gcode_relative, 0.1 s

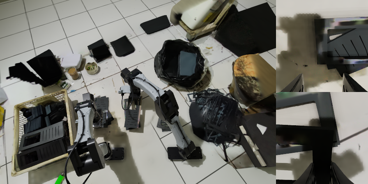R 355 59 73, -1 0 -100, 100 -4 -1, 21. L 172 281 91, -1 -1 -100, 100 4 -1, 46. Camera -85 28 963, 47 1 -88, -1 -100 -2

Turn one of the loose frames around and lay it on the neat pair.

T1 G91 G1 X1.0 Y0.8 Z-0.1 A0.0 B0.0 C0.9 S6.6
T2 G91 G1 X0.0 Y0.0 Z0.0 A0.0 B0.0 C0.0 S44.7
